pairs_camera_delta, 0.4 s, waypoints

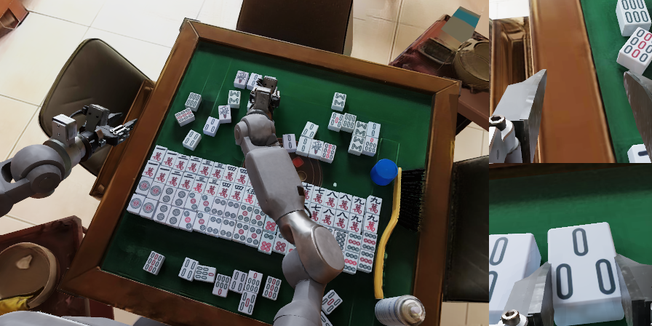R 78 -251 1192, 17 -58 80, 98 19 -7, 34. L -313 -119 989, 35 -46 82, 91 39 -17, 44. Camera 992, 0 -39 -92

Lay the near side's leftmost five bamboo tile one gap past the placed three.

R: position x=+4 y=+1 z=+2 rotation rx=-0.3 ry=+0.8 rz=-0.5 grip=+15 | L: position x=+1 y=-1 z=-1 rotation rx=+0.1 ry=+0.0 rz=-0.1 grip=+1
